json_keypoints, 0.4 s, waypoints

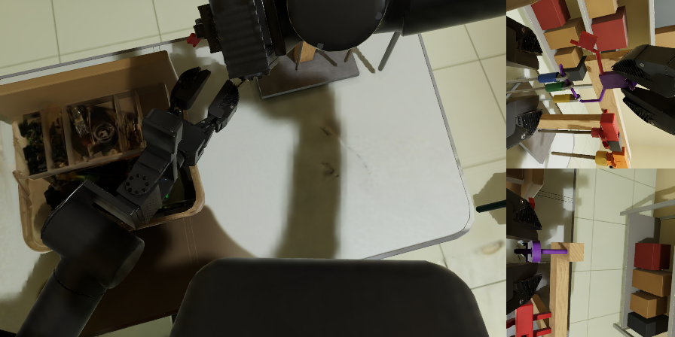R 513 -24 265, 60 -4 -80, 3 -100 7, 26. L 469 18 161, 77 -59 -24, -62 -78 -7, 32. Camera 156 24 780, 23 -5 -97, -23 -97 0
{"right": {"points": [441.6, -19.5, 361.4, 512.6, -0.8, 263.7, 514.1, -46.5, 266.8]}, "left": {"points": [377.3, 89.4, 190.1, 453.1, -2.2, 159.2, 485.7, 38.5, 163.0]}}

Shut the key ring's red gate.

{"right": {"points": [441.6, -19.3, 361.5, 512.9, -13.6, 264.6, 513.5, -33.8, 266.0]}, "left": {"points": [362.1, 70.4, 204.3, 458.3, -0.5, 173.6, 482.4, 48.5, 188.8]}}
